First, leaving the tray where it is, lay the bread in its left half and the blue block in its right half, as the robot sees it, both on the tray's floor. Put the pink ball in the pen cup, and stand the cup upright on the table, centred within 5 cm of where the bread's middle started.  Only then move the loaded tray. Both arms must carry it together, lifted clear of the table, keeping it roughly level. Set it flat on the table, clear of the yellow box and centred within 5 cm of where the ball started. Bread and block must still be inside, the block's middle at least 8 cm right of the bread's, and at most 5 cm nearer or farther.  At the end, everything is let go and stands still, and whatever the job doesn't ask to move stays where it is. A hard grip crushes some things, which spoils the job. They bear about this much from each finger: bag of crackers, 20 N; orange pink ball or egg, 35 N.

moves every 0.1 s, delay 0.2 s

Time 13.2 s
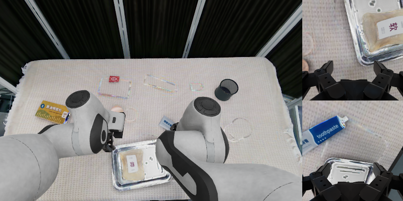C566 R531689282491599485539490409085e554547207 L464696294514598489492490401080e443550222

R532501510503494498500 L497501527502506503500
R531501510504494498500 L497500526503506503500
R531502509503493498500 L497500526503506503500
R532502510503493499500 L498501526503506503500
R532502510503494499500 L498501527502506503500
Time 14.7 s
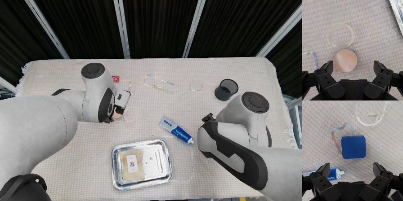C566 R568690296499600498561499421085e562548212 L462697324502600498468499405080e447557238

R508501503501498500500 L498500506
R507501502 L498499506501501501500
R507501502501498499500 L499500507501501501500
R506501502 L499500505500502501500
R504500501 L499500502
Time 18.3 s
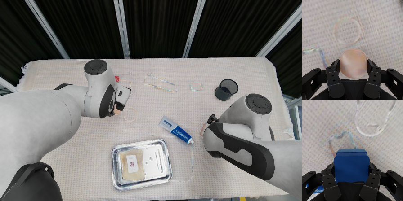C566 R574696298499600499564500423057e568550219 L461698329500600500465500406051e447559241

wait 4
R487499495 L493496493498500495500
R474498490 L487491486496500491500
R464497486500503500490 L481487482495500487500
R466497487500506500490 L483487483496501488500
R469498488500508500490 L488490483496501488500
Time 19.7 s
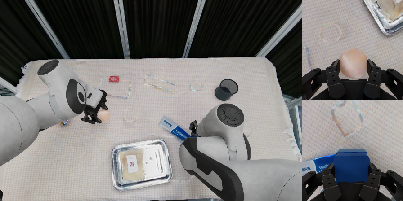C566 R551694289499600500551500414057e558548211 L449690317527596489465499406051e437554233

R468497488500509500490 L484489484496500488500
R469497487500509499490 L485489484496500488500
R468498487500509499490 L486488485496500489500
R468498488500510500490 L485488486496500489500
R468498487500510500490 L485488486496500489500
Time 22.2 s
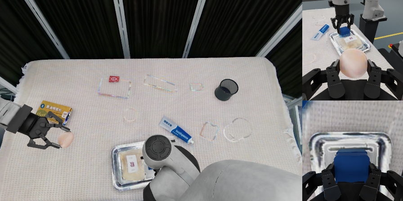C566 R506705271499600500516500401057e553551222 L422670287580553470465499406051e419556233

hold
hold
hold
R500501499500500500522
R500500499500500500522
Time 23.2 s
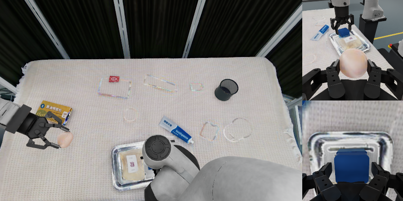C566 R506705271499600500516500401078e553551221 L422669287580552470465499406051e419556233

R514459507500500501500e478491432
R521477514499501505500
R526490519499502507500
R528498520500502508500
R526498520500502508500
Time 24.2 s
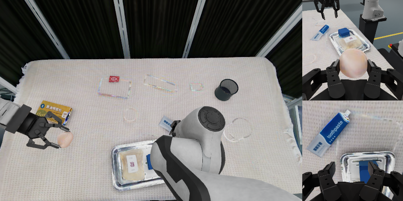C566 R526687287482598501510503400061e552547203 L422669287580552470465499406051e419556233

R525498521500502508484
R524498520500502508494
R525497521500502508500
R526497521500502508500
R525498521500502508500
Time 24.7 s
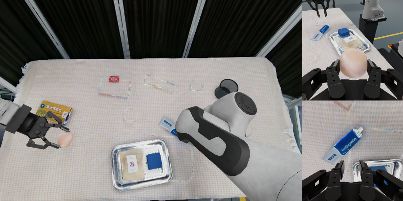C566 R539686298469595502504503400031e559548212 L422669287580552470465499406051e419556233

R525498522500502508500
R525497522501502508500
R525497521500502508500
R525497521500502508500
R524497521500501508500
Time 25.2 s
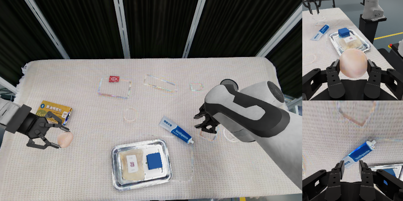C566 R552685310457590503499503400031e567551220 L422669287580552470465499406051e419556233

R525497522501502508500
R525496522501502508500
R526497522500502508500
R525497522500502509500
R526497522500502508500
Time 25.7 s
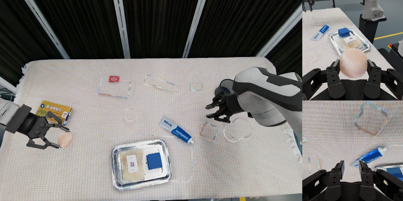C566 R565683321446584506494503400031e577555228 L422669287580552470465499406051e419556233

R526496522501502508500
R524495522501501508500
R525496522501501508500e517518517
R526497522500502508500e517520517
R523496521500502507500
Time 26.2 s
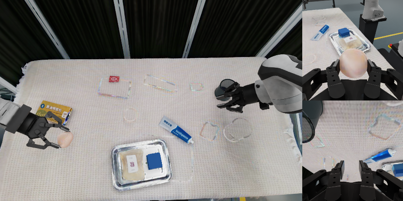C566 R578682332435576508490502401031e587563236 L422669287580552470465499406051e419556233

R518496519500502506500
R516496514501501505500
R509497508501500504500
R507497507501500503500
R506497507500501503500
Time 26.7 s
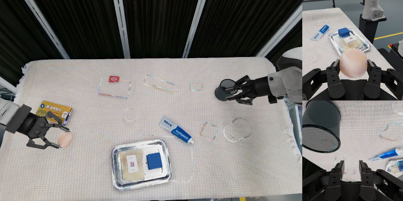C566 R589682341428569510487500401031e595572242 L422669287580552470465499406051e419556233

R507497508500501503500
R507498506
R506498506501500502500
R505497505501500502500
R506497505500501503500
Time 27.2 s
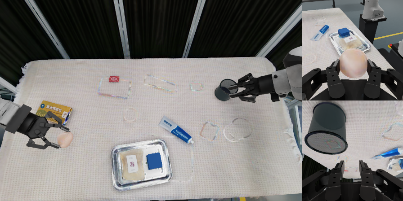C566 R592681344426566511485500401031e597575244 L422669287580552470465499406051e419556233

R505497505
R502497504
R500498502
R499498500
hold
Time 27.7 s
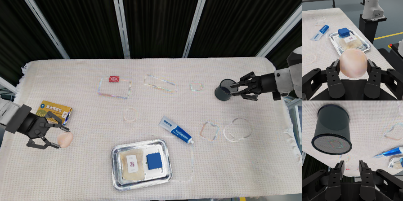C566 R594681346424565511484499401031e599578245 L422669287580552470465499406051e419556233

hold
hold
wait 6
R500512502
R501524504
R501529505
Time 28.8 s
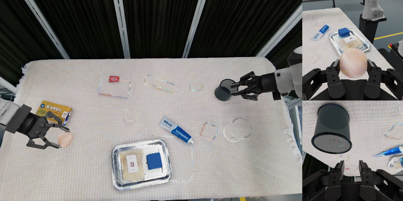C566 R594681346424564511485499401031e599578246 L422669287580552470465499406051e419556233

R501524504
R501511502
R501508501
R501506501501500500469
R501504501501500500469
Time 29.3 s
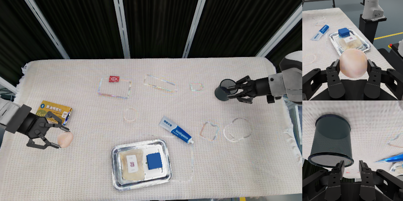C566 R594691346424564512484499401031e601583248 L422669287580552470465499406051e419556233

R501500501500500500472
R500500501500500500482
R500500500500500500491
R500501500500500500495
R500501500500500500495
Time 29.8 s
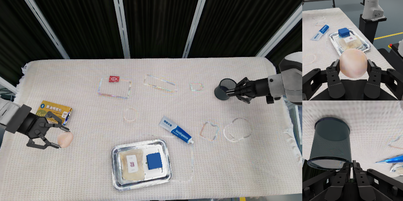C566 R594692347424563512484500401005e602584249 L422669287580552470465499406051e419556233

R500501500500500500495
R500488500
R500475500
R500465500
R500466499
R500484498
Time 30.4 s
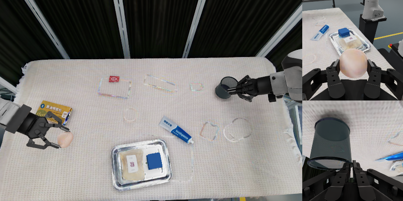C566 R594686347424564512485500401005e601582248 L422669287580552470465499406051e419556233

R499496498
R499502498
hold
hold
hold
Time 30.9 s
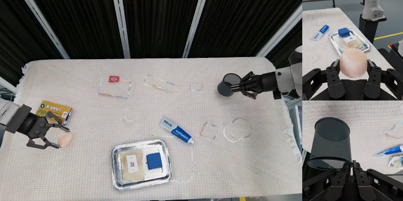C566 R594680346424564512485500401005e599577245 L422669287580552470465499406051e419556233

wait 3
R487495495
R475489490
R466487486499499498495
R468488486498498496495
R469492486497498495495
R469494485496497495495
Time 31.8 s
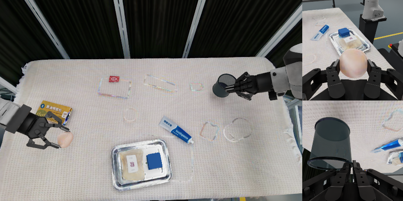C566 R585675342424564510486499401005e594571242 L422669287580552470465499406051e419556233

R468495485496497495495
R468495486496497495495
R470497486497498494495
R469497484497497495495
R469498485497497495495
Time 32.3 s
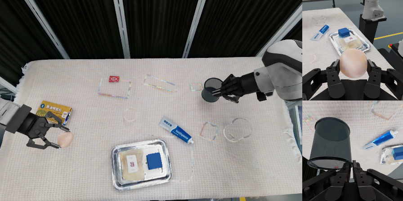C566 R568672335429571502491494401005e585563237 L422669287580552470465499406051e419556233

R469499486496497495495
R469499486497497495495
R468499485497497495495
R469499485497498495495
R469500486496498494495
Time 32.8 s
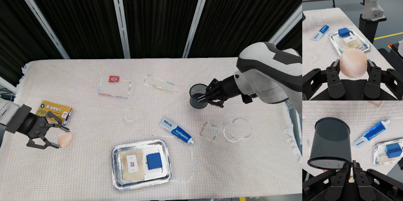C566 R552670327435576494497490401005e576557232 L422669287580552470465499406051e419556233

R469499486497497495495
R469499486497497495495
R470499486497497495495
R470500486497497494495
R468499487497497495495
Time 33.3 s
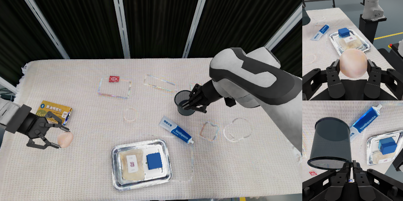C566 R535670319442581487501484401005e569554227 L422669287580552470465499406051e419556233

R469499486497498495495
R470499486496498495495
R470499486497497495495
R469499487497497495495
R471499487497497495495
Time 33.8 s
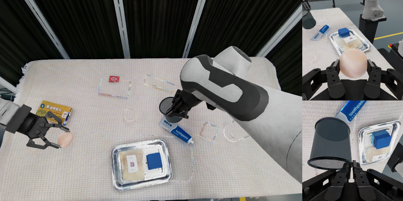C566 R519669311450584479505478403005e563552225 L422669287580552470465499406051e419556233

R470499487497497495495
R469499487497497495495
R469499487497497495495
R469499487496497495495
R469500488496498495495
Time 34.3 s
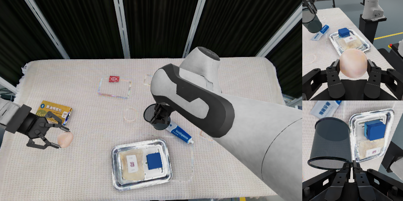C566 R503669304459587472508473404005e558552224 L422669287580552470465499406051e419556233

R469501489497497495495
R468501488497497495495
R468501487496497495495
R468501488496497496495
R469501488497497496495
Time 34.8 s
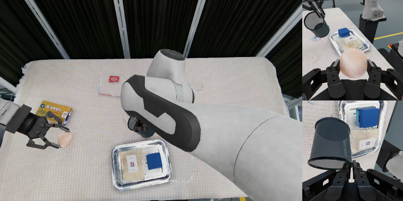C566 R486669296468588465511467406005e554553226 L422669287580552470465499406051e419556233

R469502488497497495495
R469502488497497495495
R467503488496497495495
R469503489496497495495
R469503488497497495495
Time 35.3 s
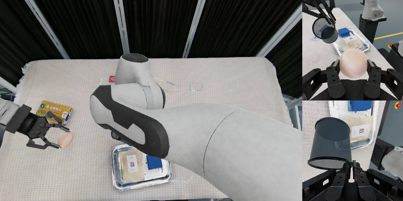C566 R470669288477588458513460409005e550556232 L422669287580552470465499406051e419556233

R468503489497497495495
R469503488497498495495
R468504488497498496495e481513511
R481502494
R484502494
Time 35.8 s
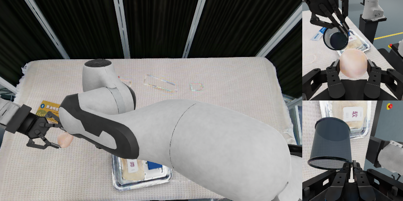C566 R454671280486587452515454412005e543562238 L422669287580552470465499406051e419556233

R484501495
R479502493
R485503495
R492502498
R493502499
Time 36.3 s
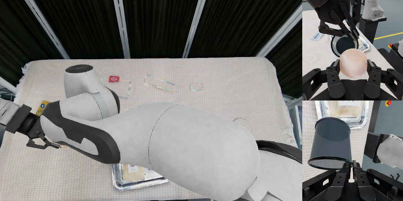C566 R444672276488587452515453413005e538565240 L422669287580552470465499406051e419556233

R489502497
R489502497
R493501498
R494501499
R493502498
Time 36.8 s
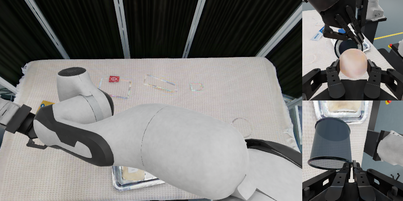C566 R440672275488587452515453413005e536566241 L422669287580552470465499406051e419556233

R492503498
R495502499
R498501501
hold
hold
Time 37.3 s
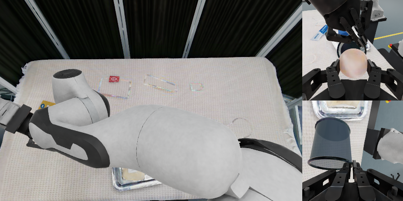C566 R438673273488587452515453413005e535567241 L422669287580552470465499406051e419556233

hold
L510504496500500499500
L519507492
L517507493
L514505495
L510502497
L514505495
